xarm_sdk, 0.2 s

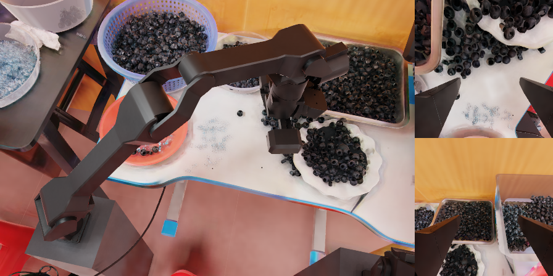R 349 -309 298, 80 -2 -61, -1 -100 2, 86. L 281 -64 54, -1 2 -100, -97 -24 1, 86. Camera -123 -3 712, 47 10 -88, 21 -98 0
right.set_servo_cartesian([349.3, -309.4, 298.3, 177.9, -52.7, 1.2])
right.set_gripper_position(850)
left.set_servo_cartesian([281.1, -63.7, 54.2, 179.6, 1.5, -76.3])
left.set_gripper_position(850)

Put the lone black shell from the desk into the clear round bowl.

left.set_servo_cartesian([283.0, -61.5, 55.6, 179.5, 1.4, -75.9])
